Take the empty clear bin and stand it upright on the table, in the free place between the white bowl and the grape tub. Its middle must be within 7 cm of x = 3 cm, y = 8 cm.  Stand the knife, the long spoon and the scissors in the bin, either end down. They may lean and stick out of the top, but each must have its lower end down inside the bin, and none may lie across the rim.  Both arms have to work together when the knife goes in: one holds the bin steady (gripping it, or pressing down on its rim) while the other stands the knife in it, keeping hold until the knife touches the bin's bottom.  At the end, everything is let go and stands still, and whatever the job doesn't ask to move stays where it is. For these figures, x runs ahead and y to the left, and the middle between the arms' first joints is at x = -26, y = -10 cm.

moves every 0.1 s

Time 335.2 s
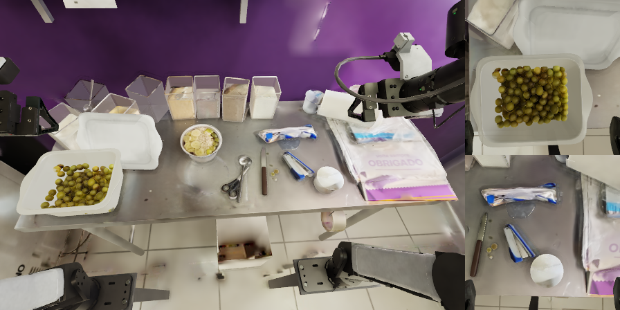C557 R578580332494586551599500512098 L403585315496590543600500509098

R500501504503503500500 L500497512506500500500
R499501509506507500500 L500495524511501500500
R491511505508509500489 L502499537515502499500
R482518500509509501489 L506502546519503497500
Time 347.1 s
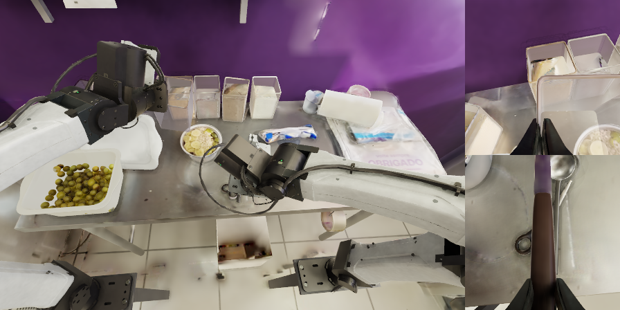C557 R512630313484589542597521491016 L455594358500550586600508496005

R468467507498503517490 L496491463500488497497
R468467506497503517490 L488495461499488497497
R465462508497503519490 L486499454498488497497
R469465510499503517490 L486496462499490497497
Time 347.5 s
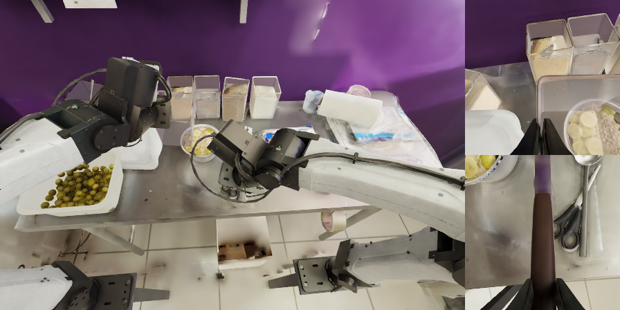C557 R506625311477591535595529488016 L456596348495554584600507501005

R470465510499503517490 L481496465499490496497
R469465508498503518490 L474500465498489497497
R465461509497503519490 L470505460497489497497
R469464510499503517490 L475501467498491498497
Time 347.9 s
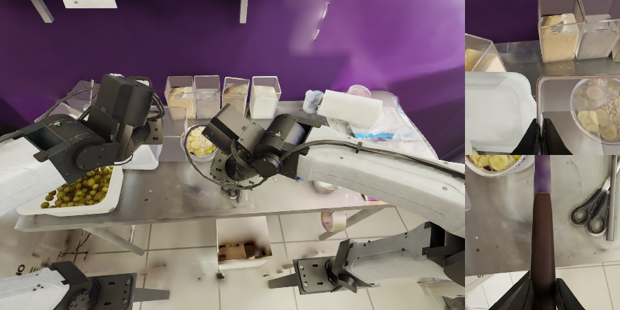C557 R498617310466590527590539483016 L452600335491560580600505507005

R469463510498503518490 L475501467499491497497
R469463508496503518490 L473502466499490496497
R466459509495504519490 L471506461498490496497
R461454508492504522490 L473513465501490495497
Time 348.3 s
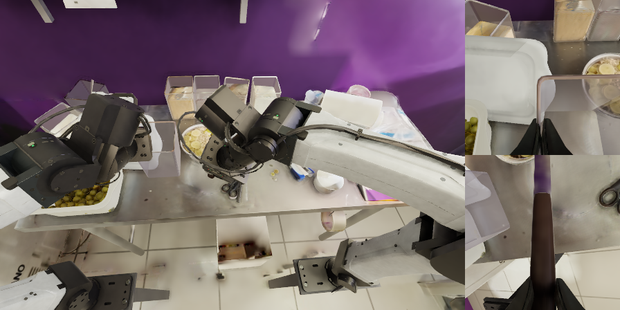C557 R491611310457588519585547476016 L447603325489563577599502513005

R459451507490504523490 L477520472504491494497
R468460507493504519490 L483517482504493495497
R472464507494503517490 L489517492504494497497
R475467506494503516490 L493517499505496497497
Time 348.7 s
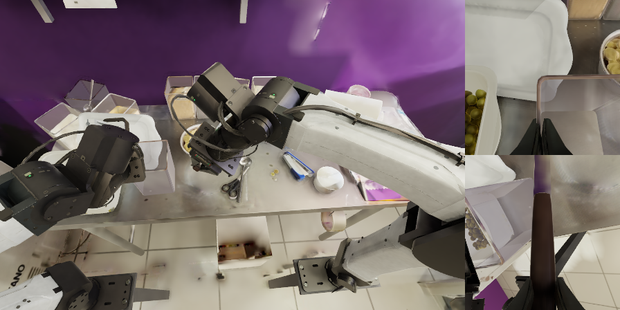C557 R485604309448585511579552467016 L442612318487566574599501516005

R472464508493504517490 L493527498505496499497
R475466509496503515490 L493521499505497499497
R473463508493503517490 L495513501506497499497
R470460507489504518490 L497508504507497498497
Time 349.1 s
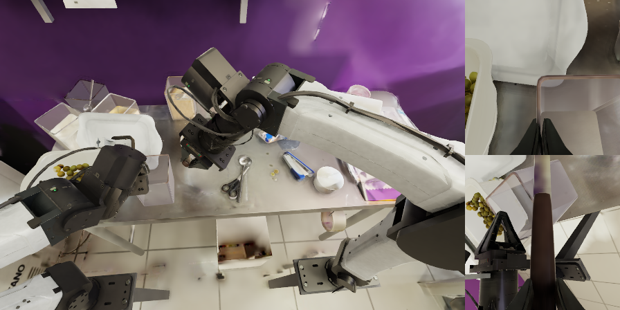C557 R480600308442581502573553458016 L441625316485568572599504517005

R468457507485505519490 L496507504506497498497
R468457506484504519490 L495507502505497499497
R476465505489503516490 L494506500503498501497
R479468505489503515490 L494504498
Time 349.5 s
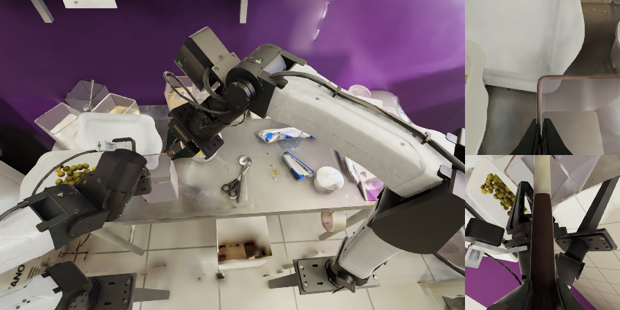C557 R472593308433573488565550443016 L442627317487565575598499518005

R481469505489503514490 L493504497500498502497
R481468507490502514490 L493504496500498503497
R481469508490502513490 L493504496500498503497
R480470505491500514490 L493504496500498503497
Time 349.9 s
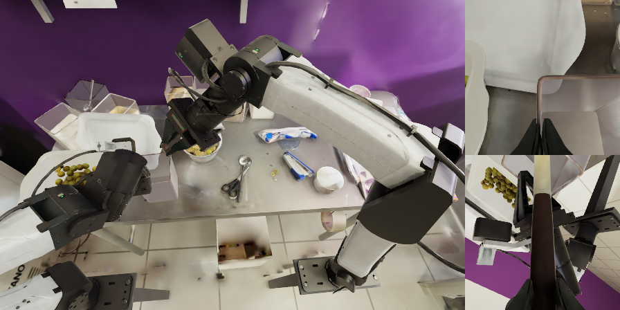C557 R471590310430569482560542432016 L441627317486564576598499519005

R480469503491499515490 L493504497
R481470502493498515490 L495504497
R480469501491498515490 L496504497
R479468501488498516490 L497504497498500502497
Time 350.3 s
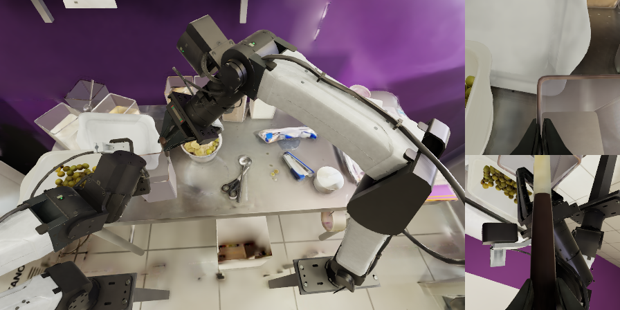C557 R469589312428566476556533424016 L440626317485563576598499520005

R479469500489497516490 L498505497497501502497
R480470498492496517490 L499504497497501502497
R481470496497495516490 L499504497497501502497
R482470496501494516490 L499504497497501502497
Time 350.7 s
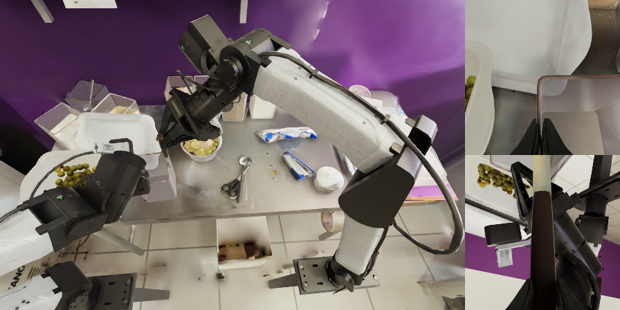C557 R468589312427562471553524418016 L440626317484563576598499521005

R483471497503494516490 L499504497497501502497
R483471497504494516490 L499504498497501501497
R483471497505494516490 L499504498
R484472498505494516490 L500503498
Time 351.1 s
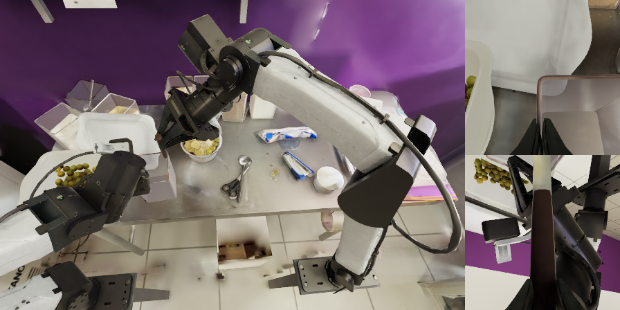C557 R468588312426560469553523418016 L440626317484563576598499521005

R485474500506495515490 L501502498
R486479502507496513490 L501502498
R488482504508497511490 L501502498
R494493507507500504490 L501502498
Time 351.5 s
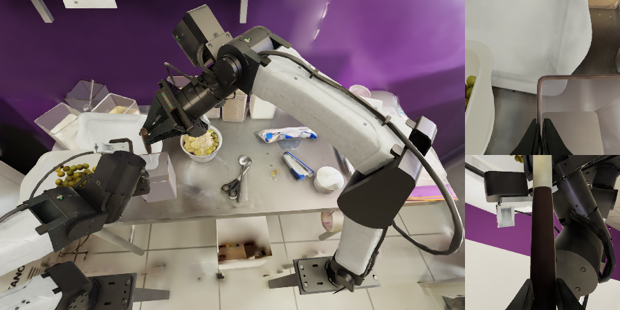C557 R463581309421549464555532423016 L440626317484563576598499521005

R502504510504504498490 L500502498
R505509510502505495490 L499501499
R505512509501505494490 L500502499
R505511506501504495490 L500502499
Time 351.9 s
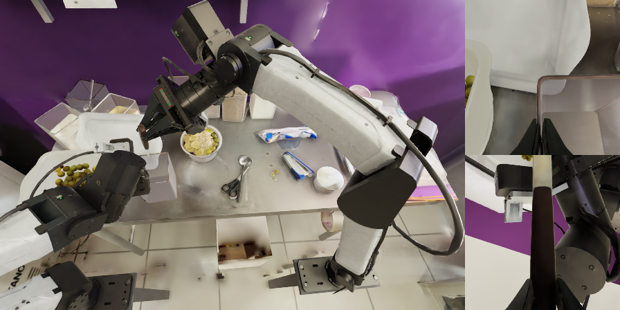C557 R463580310420549466554536424016 L440626317485563576598499520005

R504510504500503495490
R504508502499502496490
R503503501
R503502500
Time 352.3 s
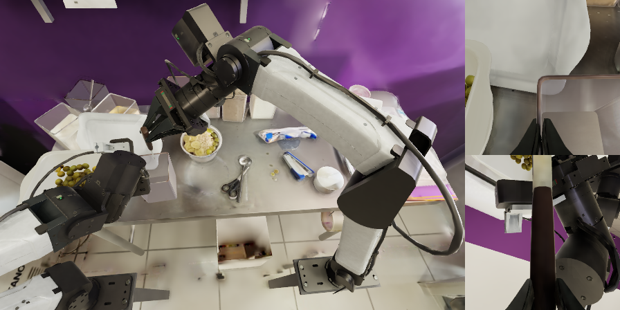C557 R463582311421552468554535423016 L440626317485563576598499520005

R502500500
hold
hold
hold
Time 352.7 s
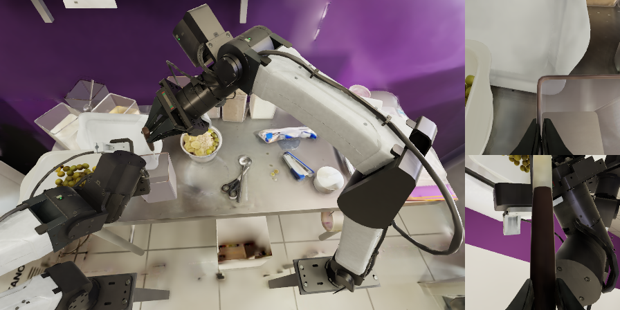C557 R464582311421552468554534422016 L440627317485563576598499520005

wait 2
R497501501500499503490
R494503503500499504490 L499502500
R493517503498499503490 L499502500
R493527503496499502490 L499502500
R494535503494499502490
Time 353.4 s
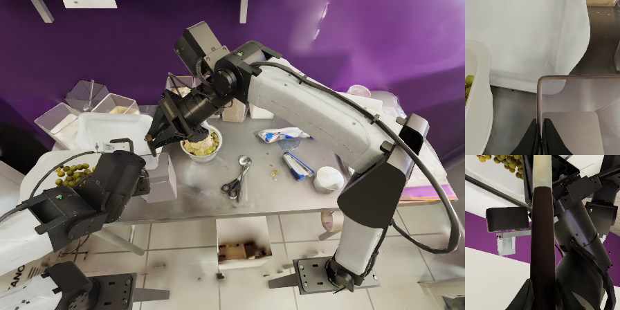C557 R463590311422553466554530422016 L440627317485563576598499519005

R494533504494499502490
R493532505494499503490
R491533505493499503490
R491539504492499501490
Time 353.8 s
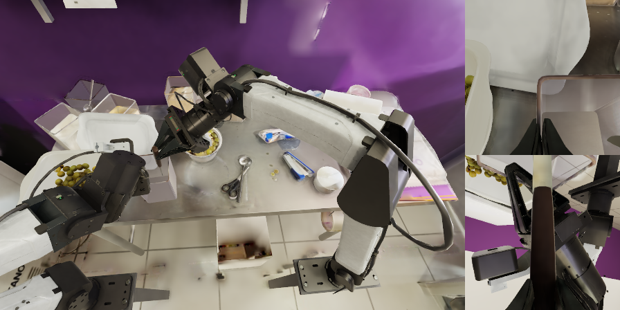C557 R463601312422551463555525420016 L440627317486564576598499519005

R492541504492499500490
R493536503493499500490
R494528503494499500490
R494522502494499501490
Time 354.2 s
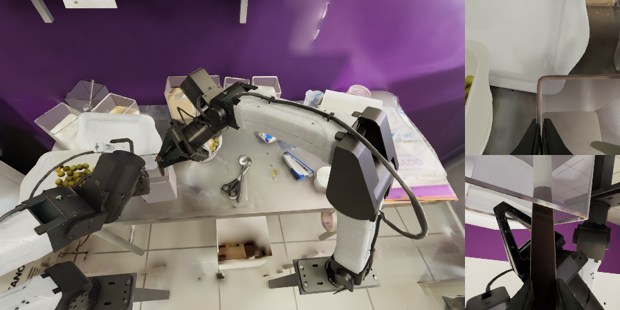C557 R462612313424550460555519419016 L440627317486563576598499519005

R495519501495499501490
R497518500495500500490
R497516499495500500490
R497514500495500500490
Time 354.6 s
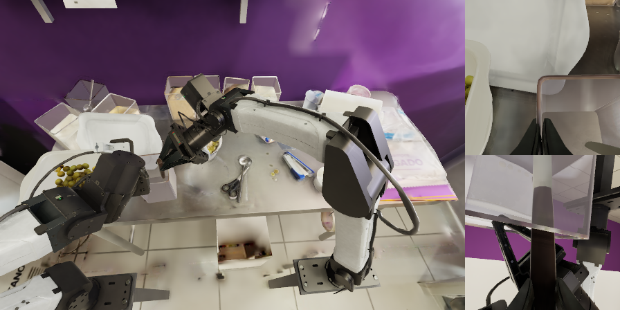C557 R461615314424550459555518419016 L440627317486563576598499519005

R497515500495499500490
R497516500495499499490
R498517499495499499490
R498514499495499499490
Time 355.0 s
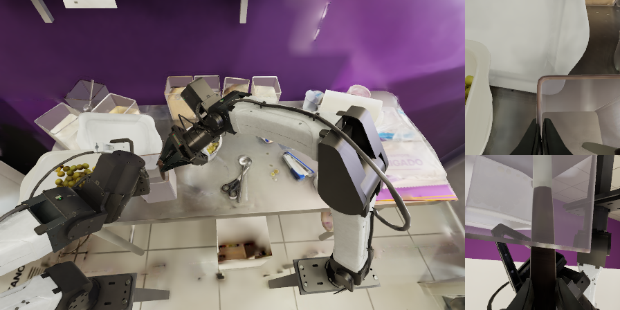C557 R461618314424549458556516418016 L440627317486563576598499519005

R499511498496500499490
R499511498496500499490
R499511498496500499490
R499511498497500498490
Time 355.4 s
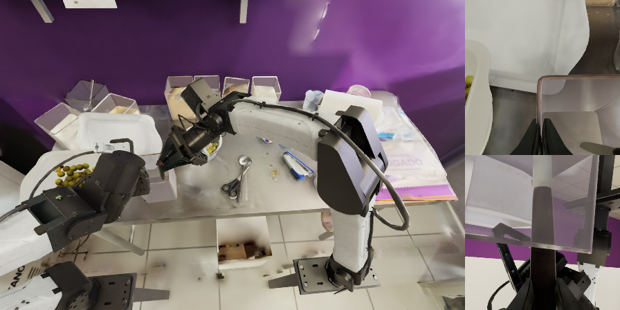C557 R461618314423548457556516419016 L440627317486563576598499519005

R499511498497500498490
R500511498497500498490
R500511498497500498490
R501510498497500497490
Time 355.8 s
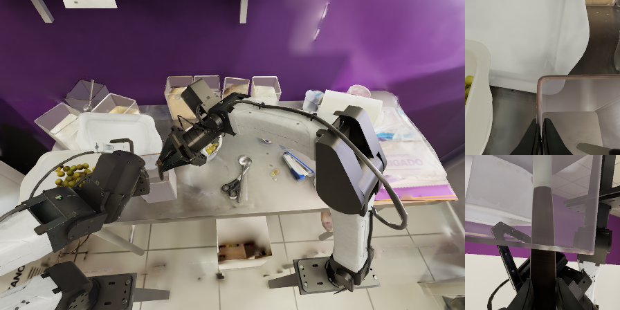C557 R460618314423546456556516419016 L440627317486563576598499519005

R501510499498501496490
R502510499498501496490
R502509500499501496490
R502509500499501496490
R502508499499501496490
R502508500499501497490
R502508500499501497490
R503507500499501497490
R502507500499501497490
R502507500499501497490
R502507500499501497490
R502507500499501497490
R502507500499501497490
R502507500499501497490
R502507500499501497518
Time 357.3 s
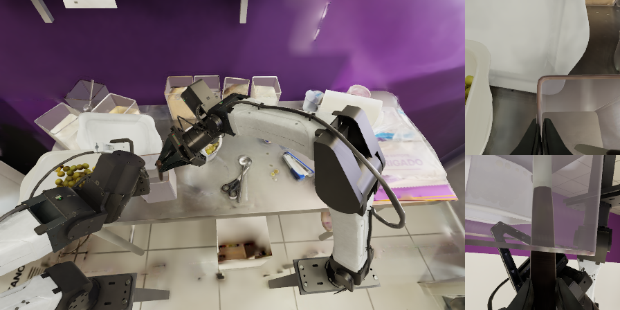C557 R460618314423546456556516419017 L440627317486563576598499519005

R502507500499501497518
R502506500499501497516
R498490500503499503500
R499490501504499503500
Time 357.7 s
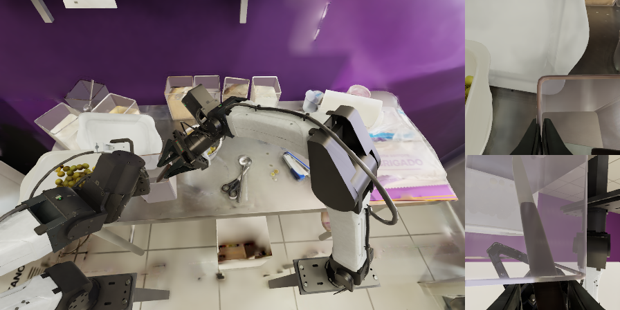C557 R461622314425548455555509417033 L440627317486563576598499519005

R499490501504499503500
R499490501504499503500 L500501500500500500525
R499490501504499503500 L500501500500500500525
R499491501503499503500 L501501500500499499518
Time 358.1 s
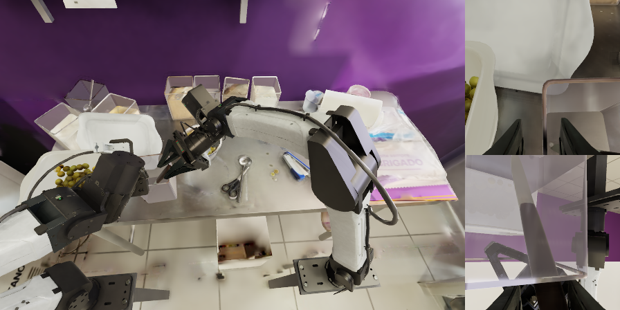C557 R461622314425548454556509418034 L439627317484563576598502519028

R498491503504500503500 L503500500
R498491503503500503500 L503500500
R498491502503500503500 L503500500
R503489501501499501500 L501498500499500499500
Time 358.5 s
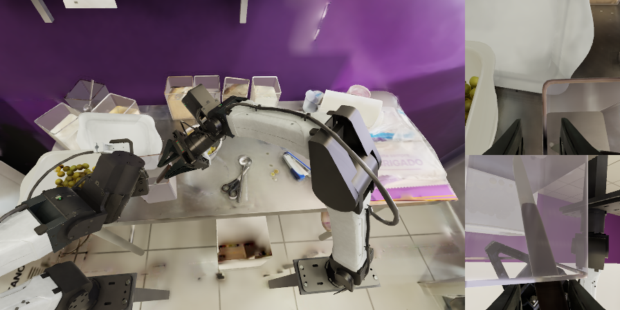C557 R461622314425549455556511418034 L439627317484563576598502519028

R508487499 L500495499498500500500
R517480499498497499500 L498487498497499501500
R524474498497496499500 L497478498497498501500
R529471506501494499500 L506462504500504499511
